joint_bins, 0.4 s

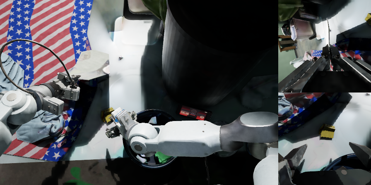R joints -14 72 -73 85 84 -16 40, 423 107 106, 45 36 -82, 61 -79 -1, 101. L joints 44 -26 10 -103 23 1 29, 542 232 304, 64 -40 -66, -62 23 -75, 2. Camera 99 22 1188, 39 -1 -92, -4 -100 0

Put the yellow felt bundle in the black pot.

122 136 135 112 121 124 120 254 128 117 132 151 143 115 108 0
